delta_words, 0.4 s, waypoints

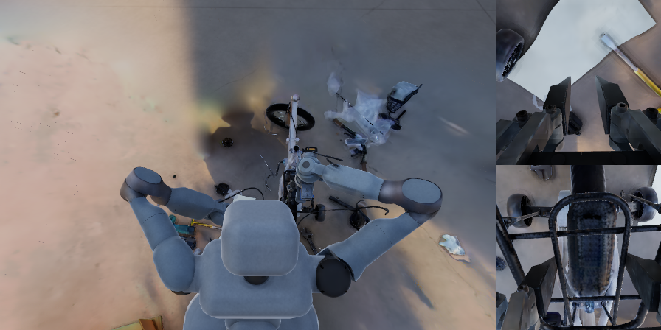R 238 1154 545, 2 99 17, -100 0 6, 60. L -78 1370 476, 7 97 22, -86 18 -49, 23. Camera 1565, 1 86 51, 100 -1 0

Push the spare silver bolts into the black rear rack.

R right 0 tipaway 0 close 41 L left 67 down 115 near 56 tipaway 15 cw 4 tipleft 19 close 1
